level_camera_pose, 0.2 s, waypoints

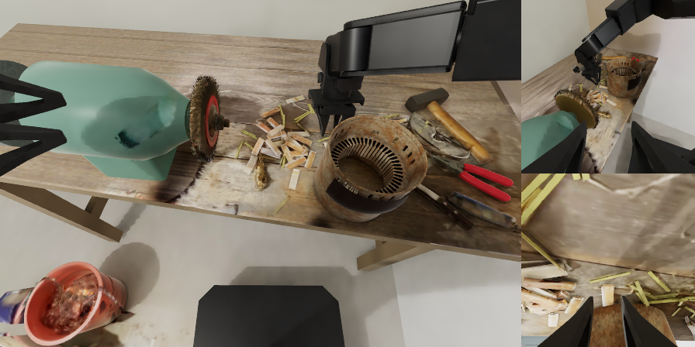R 158 422 360, 5 96 -27, 100 -3 8, 27. L -193 154 148, 88 29 36, 37 5 -93, 45. Base. Camera 458, -1 87 50, 100 1 0
R540605340505596473600497508027 L452539287588529536537505407045 B500500500

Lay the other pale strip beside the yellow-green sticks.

R540606340505596473600497508028 L452539287588529537537504407045
